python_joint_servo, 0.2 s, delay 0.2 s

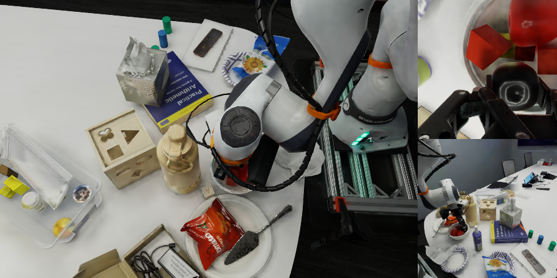R joints 2 10 20 -151 -37 151 76, 366 132 60, 2 -25 -97, 35 91 -23, 51. Camera 398 478 848, 2 -45 -89, -100 -5 0
arm.servo_j([0.039, 0.172, 0.350, -2.637, -0.652, 2.644, 1.319])
arm.gripper.move(0.051)

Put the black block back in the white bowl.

arm.servo_j([0.046, 0.176, 0.346, -2.637, -0.694, 2.654, 1.360])
arm.gripper.move(0.011)
